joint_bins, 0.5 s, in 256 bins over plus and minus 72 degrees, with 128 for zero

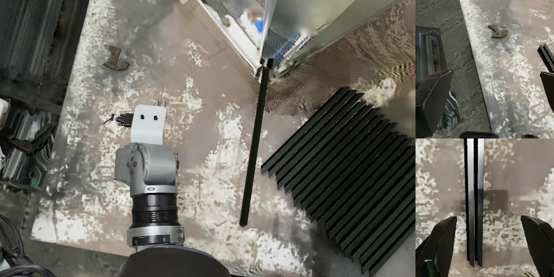R joints -137 51 -119 28 -50 76 -32, 260 100 81, 24 0 -97, 3 -100 0, 57. L joints -23 55 38 -23 -4 82 -67, 291 297 162, 76 -26 -59, -30 -95 3, 82. Camera 98 -15 934, 25 4 -97, 15 -99 0

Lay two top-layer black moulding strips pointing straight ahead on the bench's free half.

128 128 128 129 128 128 127 177 128 128 128 128 128 128 128 255
